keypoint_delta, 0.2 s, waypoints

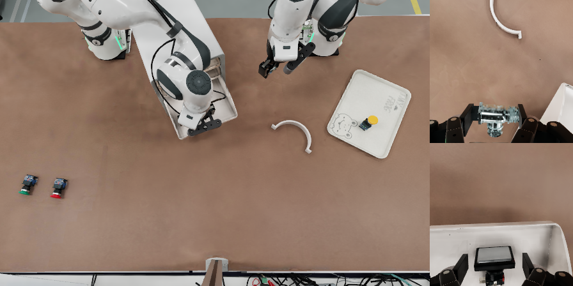R -101 940 429, -12 99 12, -92 -6 -38, 74. L 182 799 564, -3 100 4, -69 1 -72, 61. Camera 1045, -2 94 33, 100 3 0

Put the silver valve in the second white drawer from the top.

R504474484507499508498502504 L500500500529499529472501471
